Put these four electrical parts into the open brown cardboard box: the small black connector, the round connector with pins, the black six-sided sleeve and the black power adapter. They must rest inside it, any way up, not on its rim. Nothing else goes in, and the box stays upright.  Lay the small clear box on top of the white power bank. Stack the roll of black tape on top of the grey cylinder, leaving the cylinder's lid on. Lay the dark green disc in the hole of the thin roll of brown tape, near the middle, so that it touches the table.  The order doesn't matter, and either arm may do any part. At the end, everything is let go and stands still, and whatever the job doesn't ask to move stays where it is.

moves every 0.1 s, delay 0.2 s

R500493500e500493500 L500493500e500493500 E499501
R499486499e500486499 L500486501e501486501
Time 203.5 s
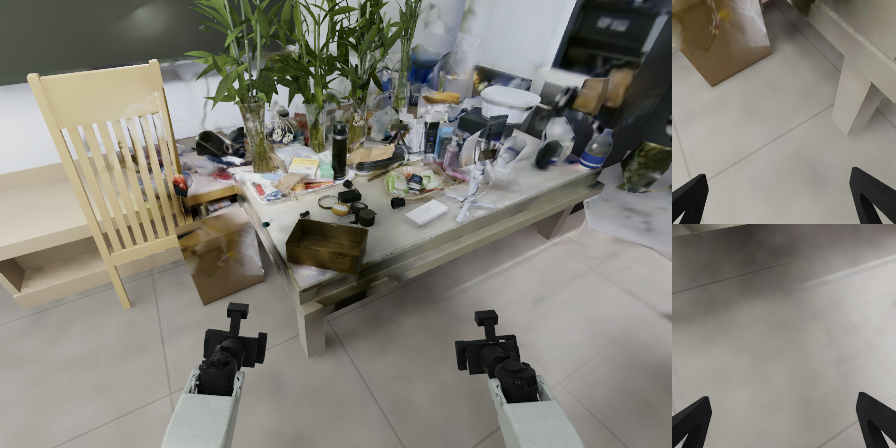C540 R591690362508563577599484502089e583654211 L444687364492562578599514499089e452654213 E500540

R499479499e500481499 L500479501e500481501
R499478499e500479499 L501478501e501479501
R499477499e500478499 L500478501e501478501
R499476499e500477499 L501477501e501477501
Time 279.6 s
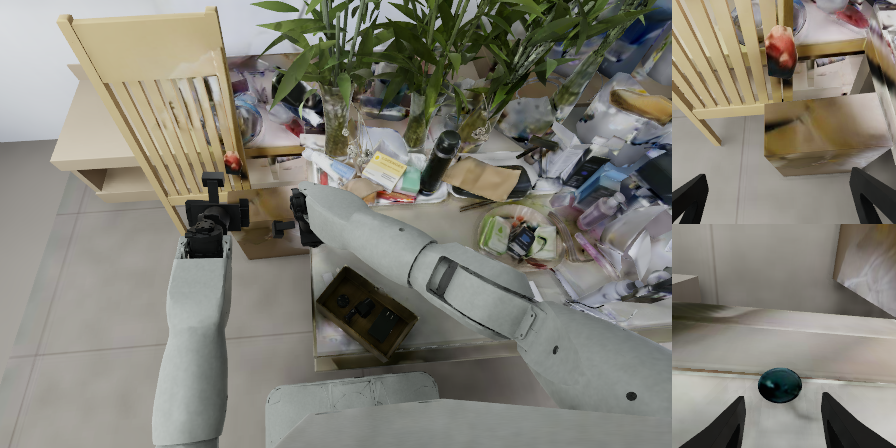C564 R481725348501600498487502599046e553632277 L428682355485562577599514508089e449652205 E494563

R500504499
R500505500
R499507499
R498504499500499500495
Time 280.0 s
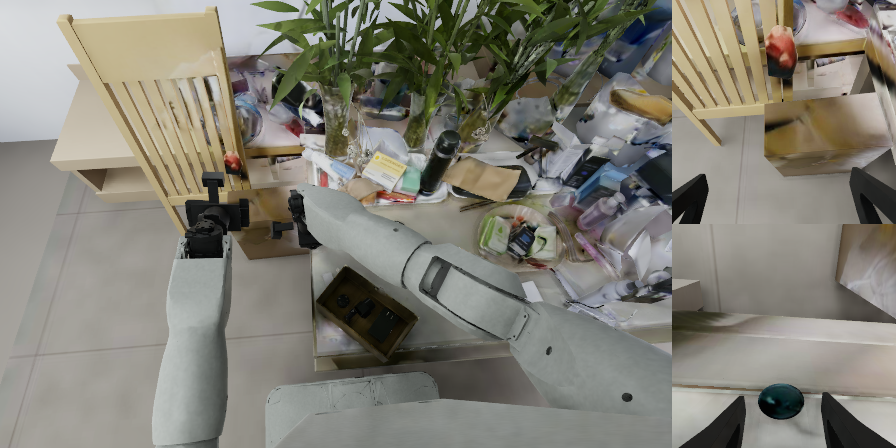C564 R481727348501600498487502599046e551632277 L428682355485562577599514508089e449652205 E494563

R499503499501499500495
R500504498501499500495
R500503497501499500495
R501503497501499500495
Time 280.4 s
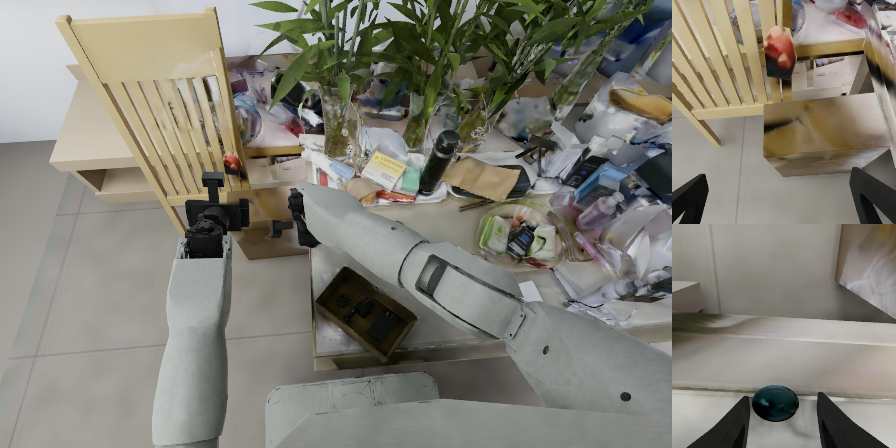C564 R480727348500600498487502599040e549631277 L428682355485562577599514508089e449652205 E494563

R501503496500499500495
R500503496500500500495
R500503497500500500495
R501503497500500499495
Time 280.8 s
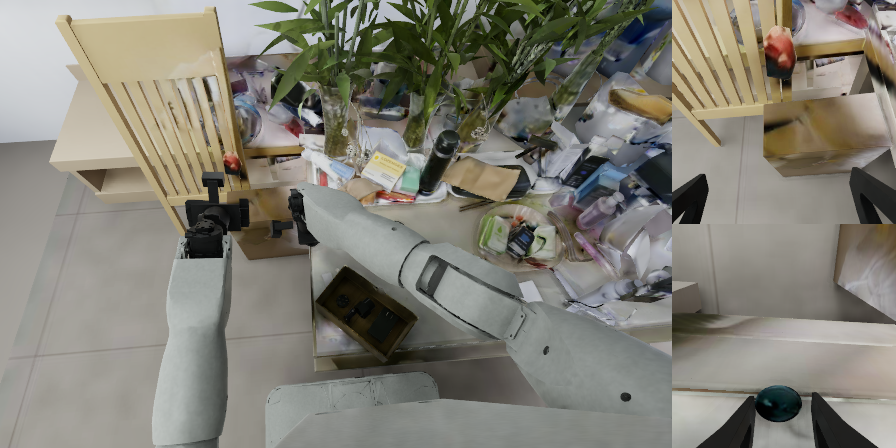C564 R480727348500600498487502599033e549631277 L428682355485562577599514508089e449652205 E494563

R501503497500500499495
R501503497500499500495
R501503498500499500495
R501502498500500500495
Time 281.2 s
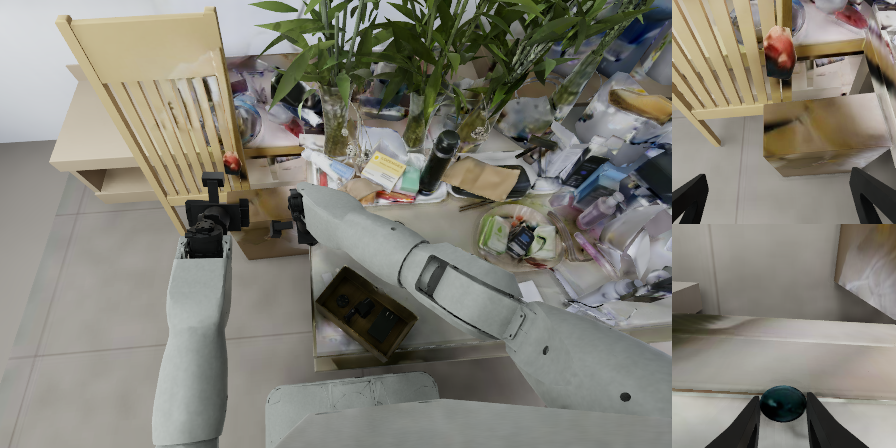C564 R480727348500600498487502599028e549631277 L428682355485562577599514508089e449652205 E494563

R501502498501500500495
R501502498501500500509
R501502498
R501502497
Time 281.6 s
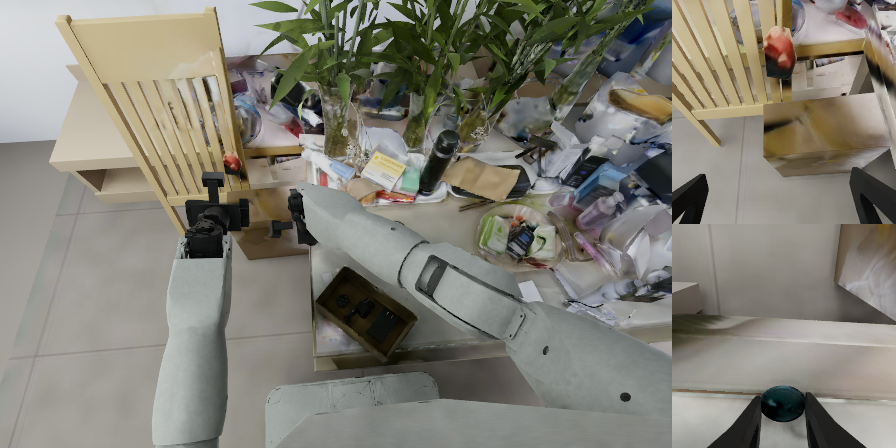C564 R480727348500600498487502599027e550631277 L428682355485562577599514508089e449652205 E494563

R501502497
R500502497
R500502497
R501502497
R502502497
R501502497
R500502497
R500502497
R501502497
R502502497
R503489499
R504475500
R531476505
R556482513
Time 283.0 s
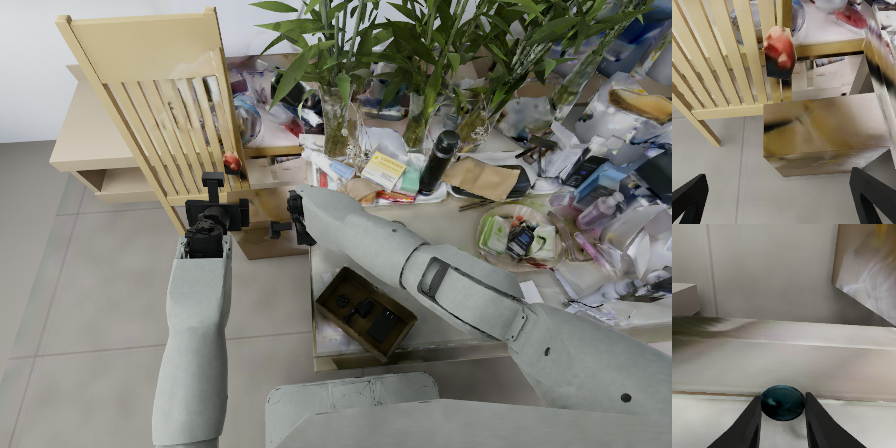C564 R480723346499600498485502599026e556632277 L428682355485562577599514508089e449652205 E494563

R575490515
R582496513
R579497509
R574495508
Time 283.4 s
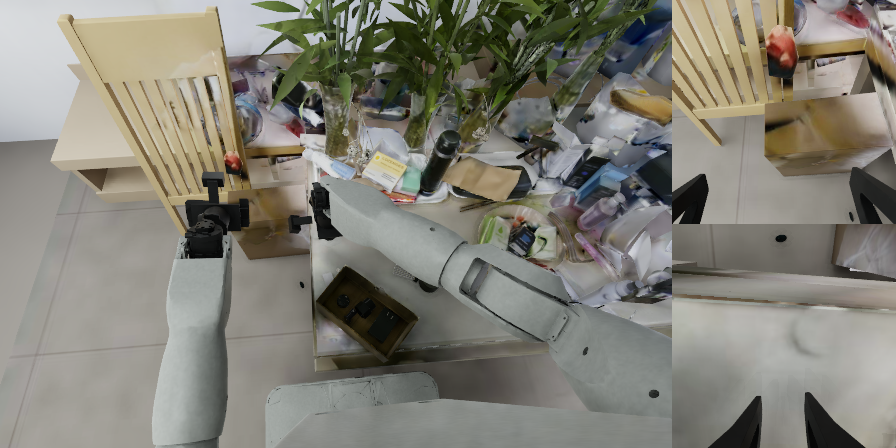C564 R505721350500600499486501599026e575633275 L428682355485562577599514508089e449652205 E494563

R570493509
R568493509
R558494508
R548496506
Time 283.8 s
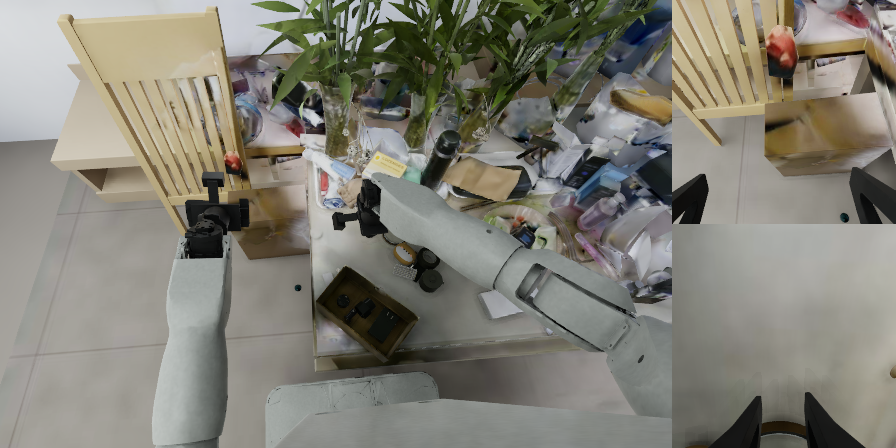C564 R528721352500600499486501599026e592632273 L428682355485562577599514508089e449652205 E494563

R528501504
R510505502
R500501502
R497497501
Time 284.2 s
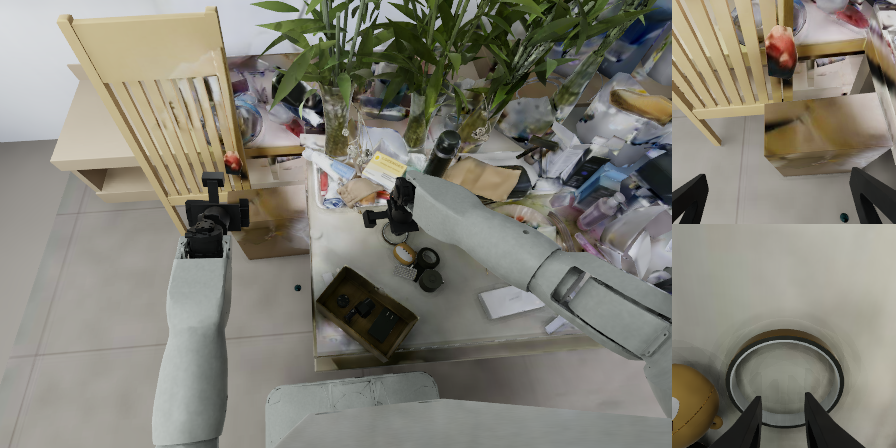C564 R543723354501600499487501599026e601631271 L428682355485562577599514508089e449652205 E494563

R497494503
R498494503
R498494503
R499495502
R499496502
R499497501
R500497501
R500497501
R501497501
R501498501
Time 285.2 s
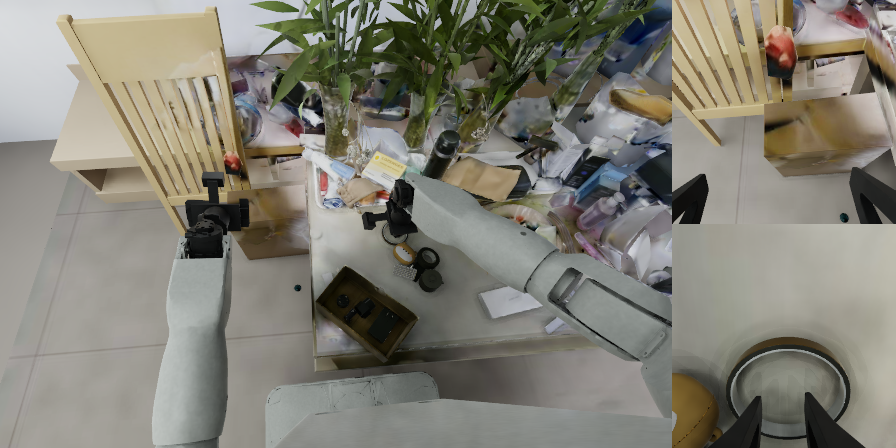C564 R542723353501600498486502599026e601631270 L428682355485562577599514508089e449652205 E494563

R501498500
R500498500
hold
hold
R500498500
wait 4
R501484497500500500514
R502469494
R508466479501511500500
R517472465502523499495
R520485445502528500504
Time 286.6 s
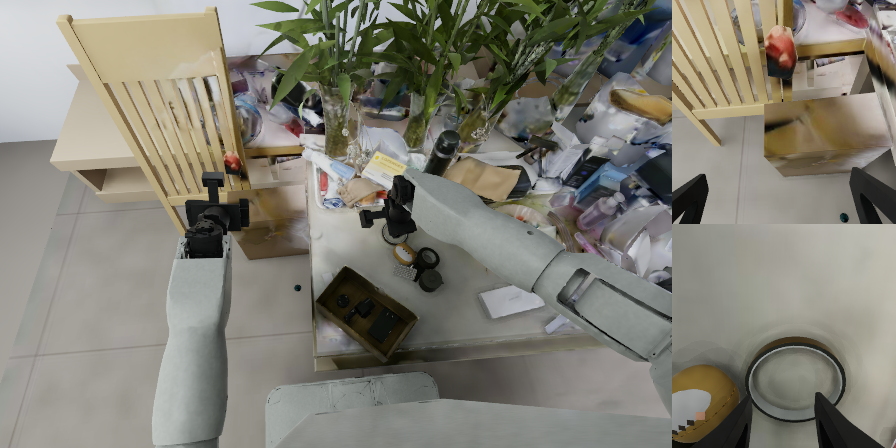C564 R541710351499600501498499600038e607631265 L428682355485562577599514508089e449652205 E494563

R519497430500528500505
R518498430500529500511e465554382
R515493427502534501508e430562359
R512501430501533502506e421556364
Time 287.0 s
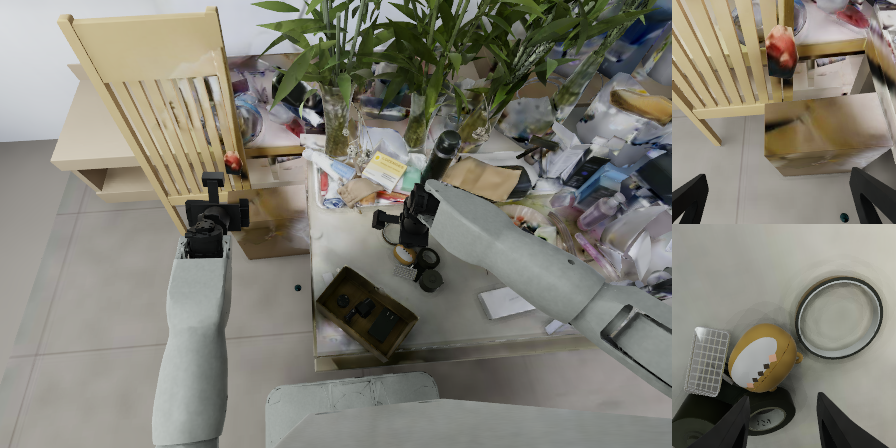C564 R547708337501600503521497598046e611636251 L428682355485562577599514508089e449652205 E494563

R517512432501532501500e419549370
R524523437499529500500e420541381
R527531443497525499500e422533395
R526533451497521499500e426525411
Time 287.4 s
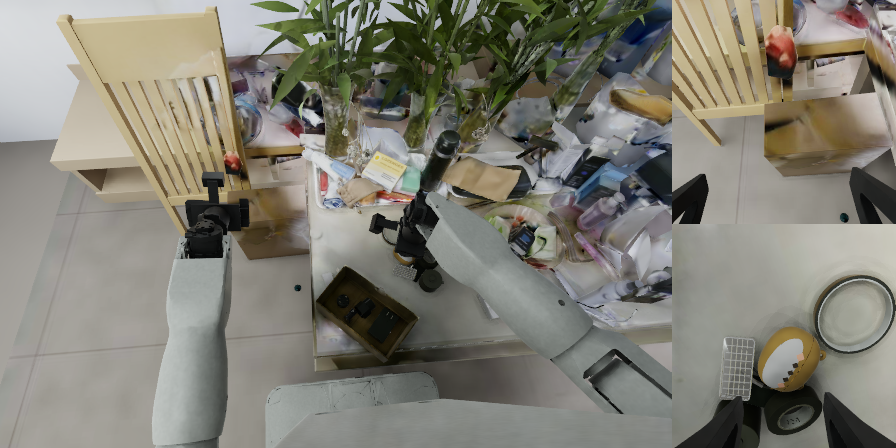C564 R545707331499600507533494594049e599645235 L428682355485562577599514508089e449652205 E494563

R520532458497516499500e432518429
R513527464496511500500e449511448
R505519472496507500500e467505466
R497510482497502501500e485501484
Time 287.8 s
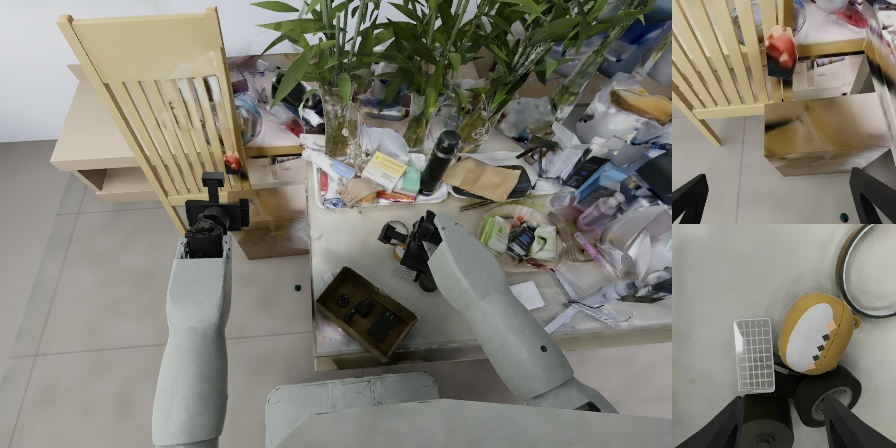C564 R552714323501600505548495588049e586650219 L428682355485562577599514508089e449652205 E494563

R494502493
R500498501
R501498501
R500498501
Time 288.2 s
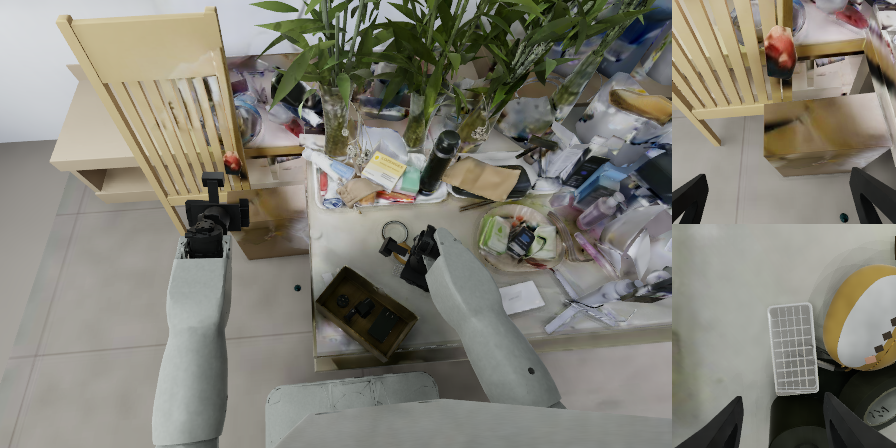C564 R550716319500600503548498588049e581651215 L428682355485562577599514508089e449652205 E494563

R500498501
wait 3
R500506504500498501500
R500513508499496501500
R501515506e477501503
R500512503e472501497
R492507497499501502495
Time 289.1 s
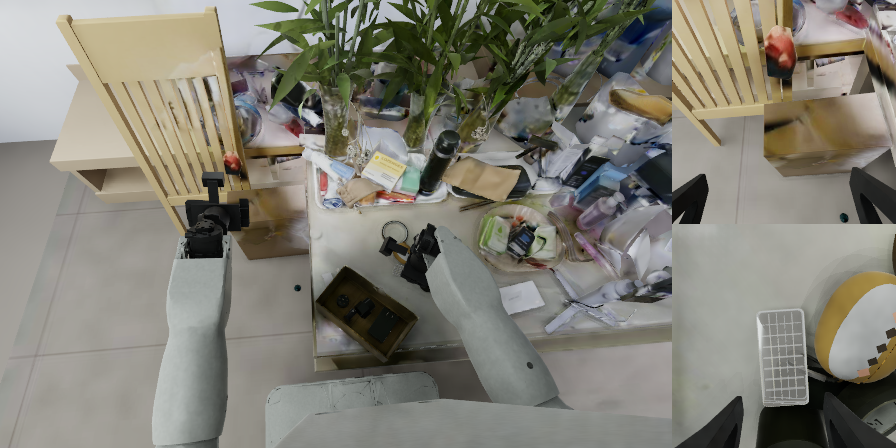C564 R553720323500600503545497589049e578652216 L428682355485562577599514508089e449652205 E494563

R490503494499500502495
R497501496499500500494
R499501496499500500494
R500500498500500500494
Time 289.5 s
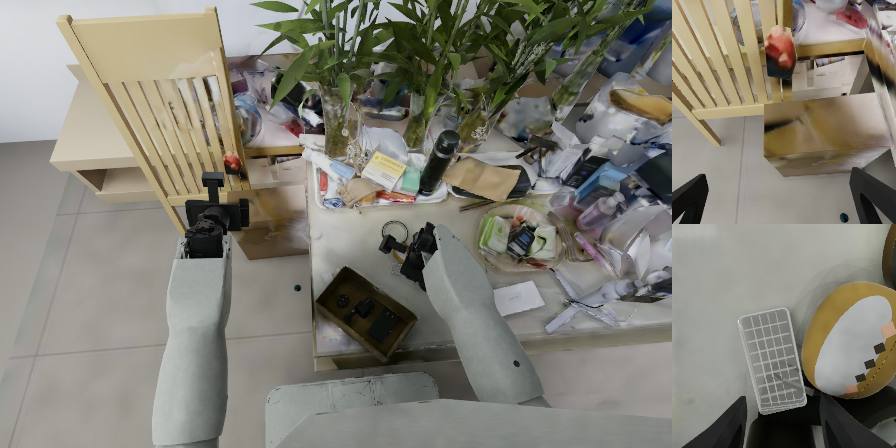C564 R550721323498600504545498589043e573652216 L428682355485562577599514508089e449652205 E494563

R500501497500500500494
R500501497499500500494
R500500498499500500494
R500499500500500500494
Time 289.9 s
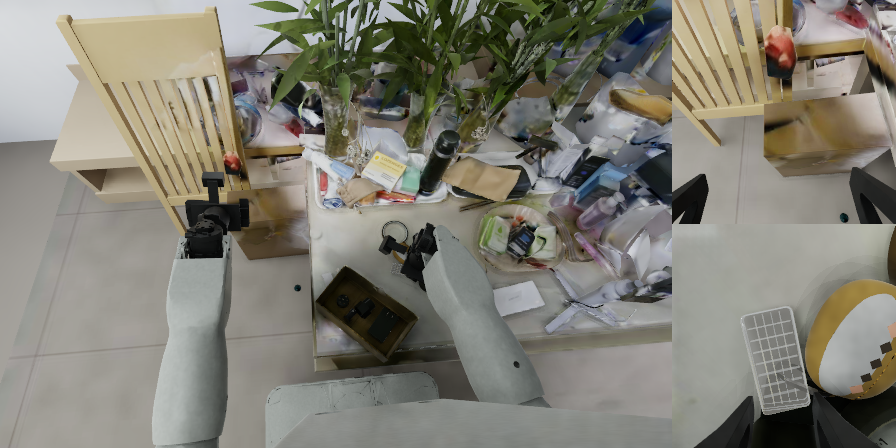C564 R550721322498600503545498589032e573652215 L428682355485562577599514508089e449652205 E494563

R500499500500500500494
R500498500500500500494
R500499500500500500494
R500499500500500500494
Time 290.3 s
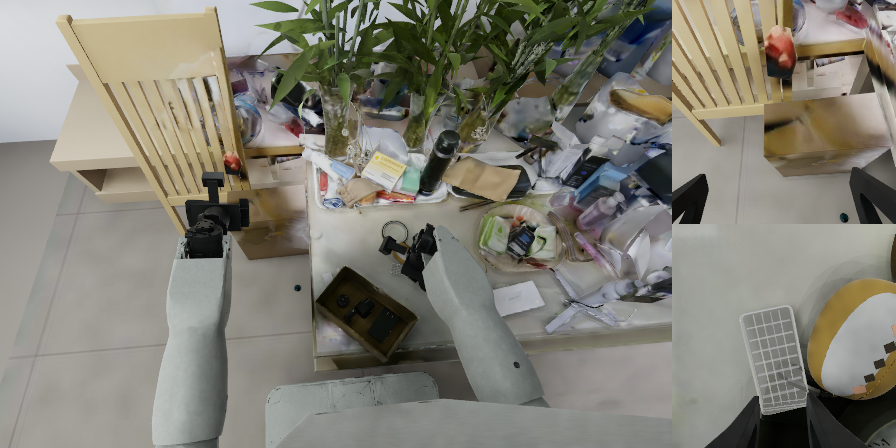C564 R550721322498600503545498589024e573652215 L428682355485562577599514508089e449652205 E494563

R500499500500500500494
R500499500500500500494
R500499499500500500494
R500499500500500500494
